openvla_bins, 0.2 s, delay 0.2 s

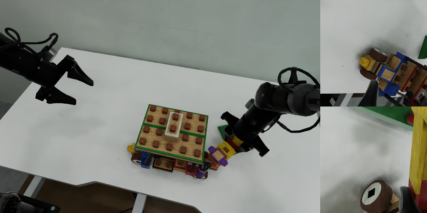R 213 116 584, -16 64 75, 59 67 -45, 32. L -218 -42 539, 64 39 66, 71 -62 -32, 73. Camera 643, 0 -57 -82

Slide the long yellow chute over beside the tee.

129 128 128 128 128 130 63 128 128 128 128 128 128 187
